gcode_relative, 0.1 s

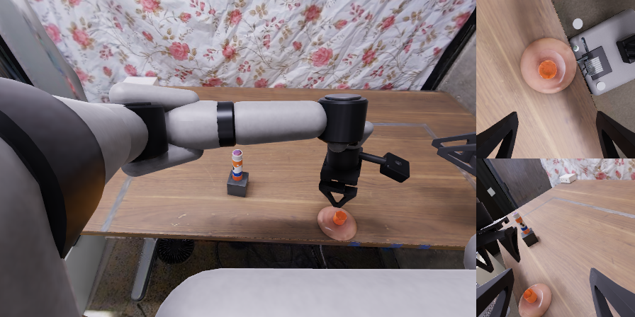R 427 -369 218, 48 86 -17, 78 -51 -37, 68. L 372 -162 137, -12 -21 -97, -90 44 2, 69. Base. Camera 63 61 561, 69 0 -72, 0 -100 0

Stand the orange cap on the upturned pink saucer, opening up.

M2
